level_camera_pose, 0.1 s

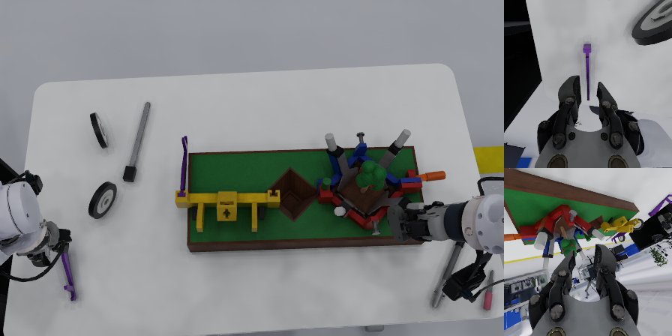R 249 803 251, -50 82 27, -83 -37 -43, 30. L -373 941 235, -1 100 5, 96 0 29, 27. Camera 1019, 0 92 39, 100 0 0
R562701313450582527417463457030 L407735309499600505596500529027

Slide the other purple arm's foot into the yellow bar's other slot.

R562701313449582527417463457031 L406737308499600505596500529027
